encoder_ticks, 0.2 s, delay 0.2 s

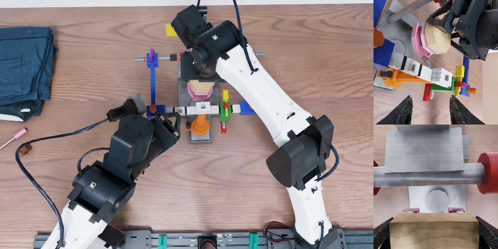R joints 35 129 130 -76 8 34, 417 13 170, 30 4 -95, 0 -100 -4, 66. L joints -32 52 46 -27 2 -65, 263 87 241, 71 -45 -54, 19 -61 76, 32. Camera 22 55 891, 33 0 -94, -1 -100 0
2447,3511,3522,1188,2136,2434,66,1681,2636,2567,1744,2067,1310,32

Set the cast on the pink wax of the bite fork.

2452,3475,3488,1198,2130,2439,56,1681,2636,2567,1744,2067,1310,33
